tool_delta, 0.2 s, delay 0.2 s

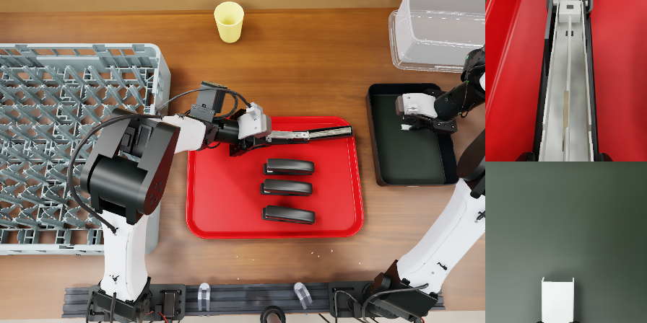R 431 767 341, -24 97 -1, 5 3 100, 11. L 59 769 308, 87 49 3, 4 0 -100, 29. Camera 785, 0 95 31, 100 0 0

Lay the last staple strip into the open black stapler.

R512507465496499498494 L500506502499501500471
